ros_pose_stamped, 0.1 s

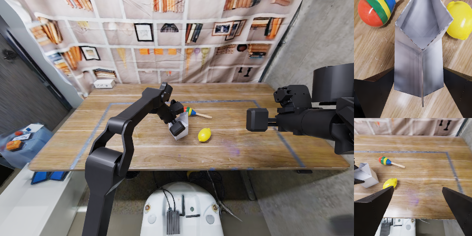R 352 -250 266, 75 -1 -66, -1 -100 0, 86. L 492 40 69, 18 -38 -91, -88 -48 3, 73. Camera 84 35 549, 69 0 -72, -1 -100 -1
right_pose: {position: {x: 0.3520, y: -0.2502, z: 0.2656}, orientation: {x: 0.911, y: -0.006, z: 0.412, w: 0.002}}
right_gripper: {position: 0.0857}
left_pose: {position: {x: 0.4919, y: 0.0404, z: 0.0694}, orientation: {x: 0.842, y: -0.495, z: 0.177, w: 0.120}}
left_gripper: {position: 0.0733}

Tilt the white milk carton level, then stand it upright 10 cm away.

right_pose: {position: {x: 0.3519, y: -0.2503, z: 0.2657}, orientation: {x: 0.911, y: -0.007, z: 0.413, w: 0.002}}
left_pose: {position: {x: 0.4923, y: 0.0414, z: 0.0715}, orientation: {x: 0.843, y: -0.494, z: 0.177, w: 0.119}}
left_gripper: {position: 0.0714}
